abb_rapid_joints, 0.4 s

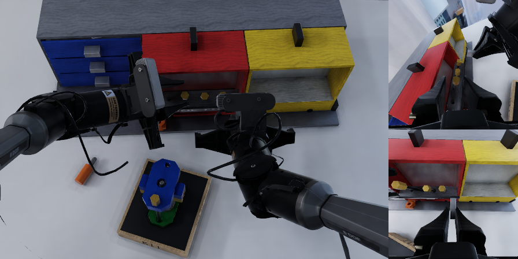R joints 51 101 -55 -79 34 110, 366 -59 108, 79 5 -61, 7 -100 0, 10. L joints -14 105 -57 77 -46 -20, 398 46 145, 45 -80 -40, -85 -23 -48, 32. Camera -9 17 755, 48 0 -88, 1 -100 0
T_ROB_R: MoveAbsJ [50.8,101.2,-54.8,-79.4,33.7,110.3], vmax, fine, tool0;
T_ROB_R: g_MoveTo 9.9;
T_ROB_L: MoveAbsJ [-13.8,104.6,-56.6,77.2,-46.4,-19.5], vmax, fine, tool0;
T_ROB_L: g_MoveTo 31.6;

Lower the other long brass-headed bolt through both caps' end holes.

T_ROB_R: g_MoveTo 0.0;
T_ROB_L: MoveAbsJ [-14.1,106.2,-58.9,79.3,-46.6,-22.7], vmax, fine, tool0;
T_ROB_L: g_MoveTo 31.9;
